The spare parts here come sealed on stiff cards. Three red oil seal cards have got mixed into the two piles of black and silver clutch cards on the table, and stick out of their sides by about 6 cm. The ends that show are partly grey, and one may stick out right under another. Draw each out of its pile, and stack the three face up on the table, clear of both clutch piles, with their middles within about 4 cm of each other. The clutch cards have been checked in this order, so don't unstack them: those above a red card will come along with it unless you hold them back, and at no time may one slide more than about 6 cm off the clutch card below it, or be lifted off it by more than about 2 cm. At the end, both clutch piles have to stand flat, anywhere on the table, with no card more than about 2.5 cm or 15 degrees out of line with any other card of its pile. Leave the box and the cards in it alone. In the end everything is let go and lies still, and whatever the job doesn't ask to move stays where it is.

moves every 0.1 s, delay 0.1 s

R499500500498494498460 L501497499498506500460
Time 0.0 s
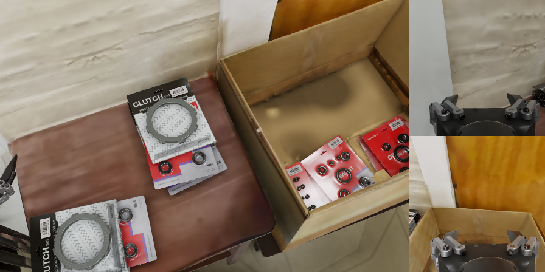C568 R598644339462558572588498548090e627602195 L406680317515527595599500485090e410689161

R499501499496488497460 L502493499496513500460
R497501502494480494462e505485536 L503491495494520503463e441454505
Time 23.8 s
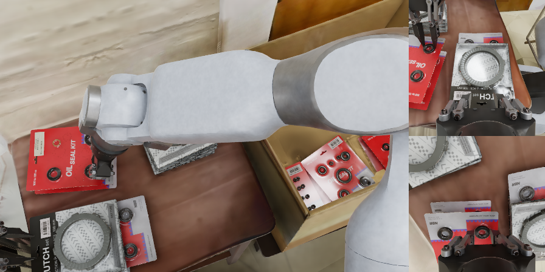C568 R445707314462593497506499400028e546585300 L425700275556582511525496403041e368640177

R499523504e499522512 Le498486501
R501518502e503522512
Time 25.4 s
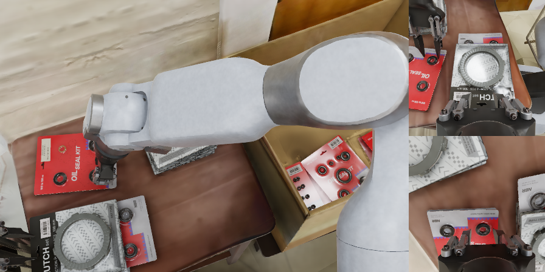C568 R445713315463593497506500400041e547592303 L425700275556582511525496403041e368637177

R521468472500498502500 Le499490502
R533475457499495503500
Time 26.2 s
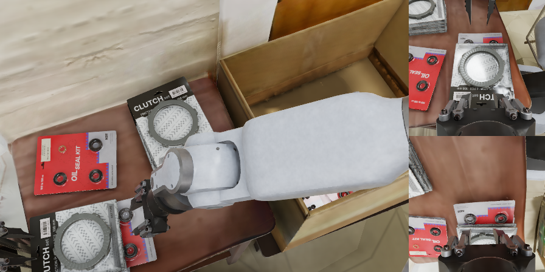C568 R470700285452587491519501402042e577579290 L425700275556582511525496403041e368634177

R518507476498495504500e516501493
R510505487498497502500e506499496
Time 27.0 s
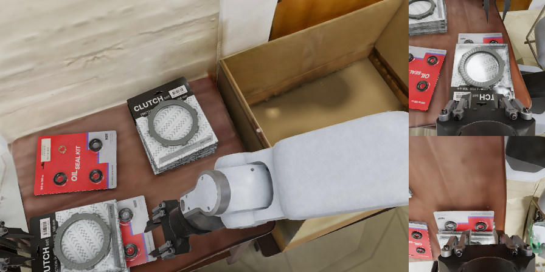C568 R476702277449585487525500403042e584580288 L425700275556582511525496403041e368632177

R497503499 L509499502
R494506498 L519500504
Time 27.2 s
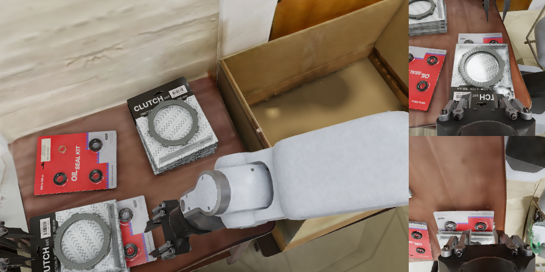C568 R476702277449585487525500403042e583580288 L425700275556582511525496403041e367632178

R491510497 L526502505
R488512498 L529504504
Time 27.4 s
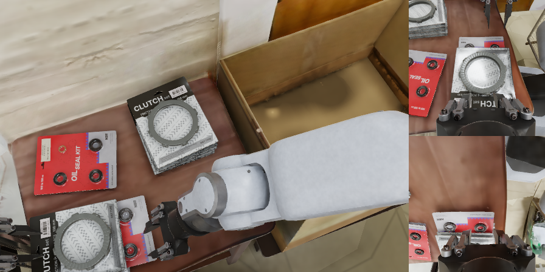C568 R475704277449585487525500403042e582581289 L429700277556582512526496403041e367632180

R489512498 L526508502
R489511498 L522512501
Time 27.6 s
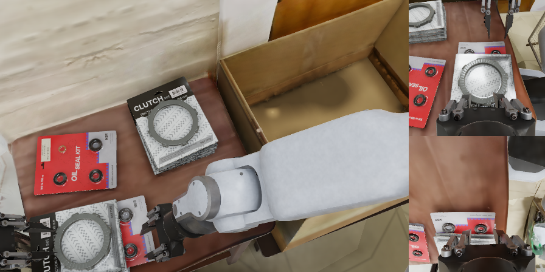C568 R473706277449585487525500403042e578582292 L435701278556582512525497403041e365631183

R490510498 L513515500
R491509498 L507515498
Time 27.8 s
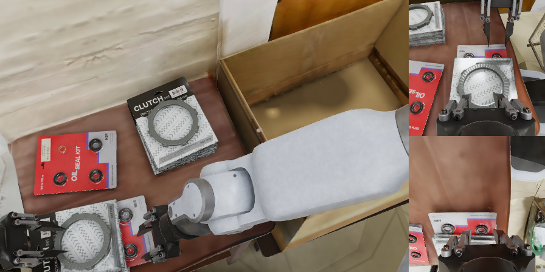C568 R471709277449585487525500403042e576583294 L439703278556582512525497403041e364631185

R492508498 L503513498
R493508498 L501511498
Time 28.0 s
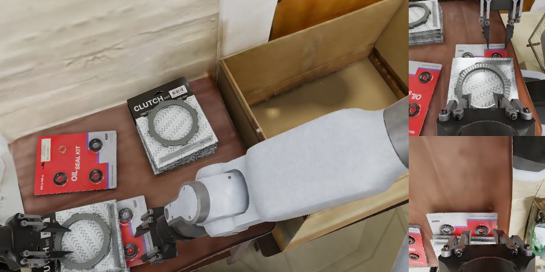C568 R470710276449585487525500403042e574585296 L440706278556582512525496403041e364631186

R494507499 L499508499
R495506499 L498506499
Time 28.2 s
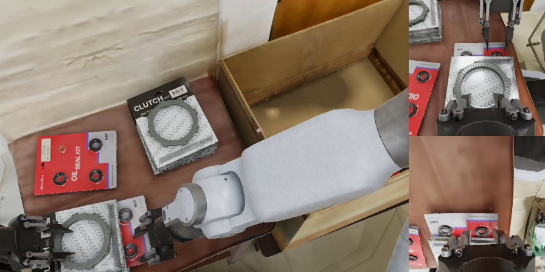C568 R469712276449585487525500403042e572586297 L440708278556582511525496403041e364631187

R495504499 L497506499
R496504499 L497506499
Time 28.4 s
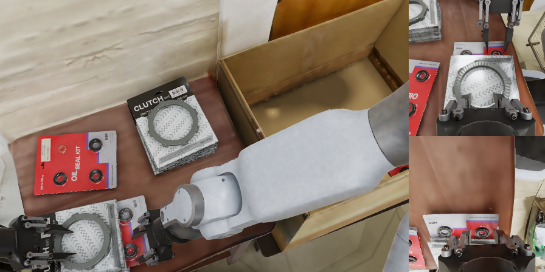C568 R468713276449585487525499403042e571587298 L440709278556582511525496403041e364630187

R497502500 L497506499
R498500500e505508503 L497506499
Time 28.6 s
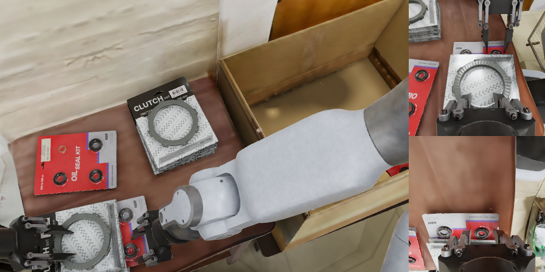C568 R467714276449585487525499403042e570587298 L440709278557582511524496403041e364630187

Re505507503 L497506499
L497506499
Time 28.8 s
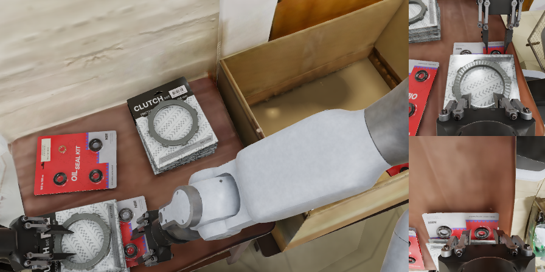C568 R467714275449585486525499403042e571588299 L440709278557581511524497403041e364630187

L497506499
L497506499
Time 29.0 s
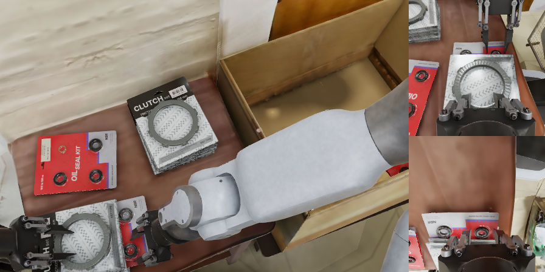C568 R467714275449585486525499403042e571589299 L440709278557581511524497403041e364630187

L497506499
L497506499
L497505499
L497505499
L497506499
L497506499
L497506499
L497506499
L497505499
R499501500500501500460 L497505499
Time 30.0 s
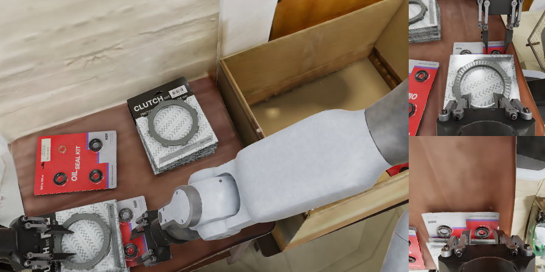C568 R467714276449585486525499403042e571589299 L440709278557581511524497403041e364630187

R499502500500501500460 L497506499
R500501498500500500470 L497506499
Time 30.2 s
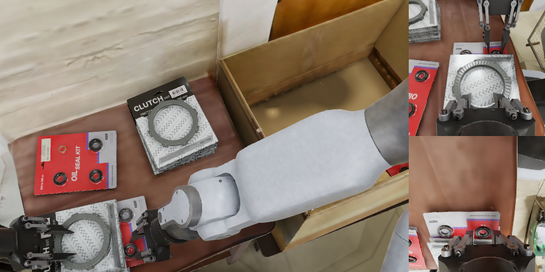C568 R467714276449585487524500403029e571589299 L440709278557581511524497403041e364630187

R499501499500500500474 L496506499
R501501500500500500474 L496506499
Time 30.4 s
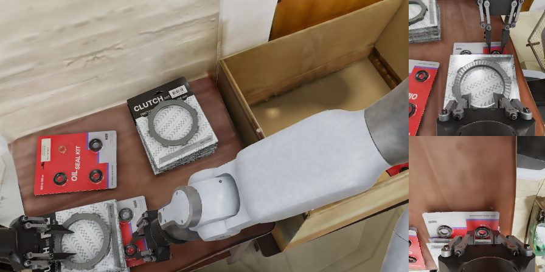C568 R467714276449585487524500403027e571589299 L440709278557581511524497403041e364630187

R502501500500500500474 L497506499
R503501500 L497506499
R505501501e508504500 L496506499
R514499503e516500495 L496506499
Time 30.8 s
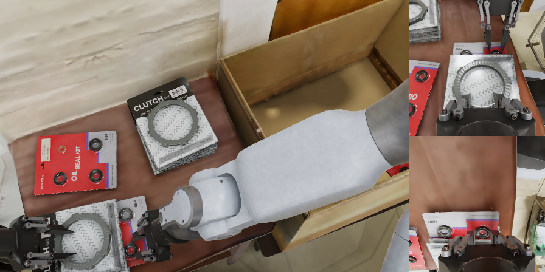C568 R467714276448585487524500403027e572590299 L440709278557581511524497403041e364630187

R521499504 L496506498
R531500506 L495505498
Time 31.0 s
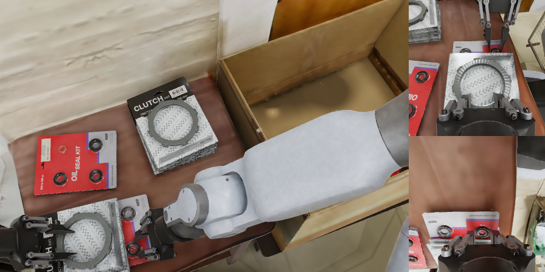C568 R469713277448584487525500403027e576590298 L441709278557581511524497403041e364630187

R536500508 L495505498
R538499509 L496504499
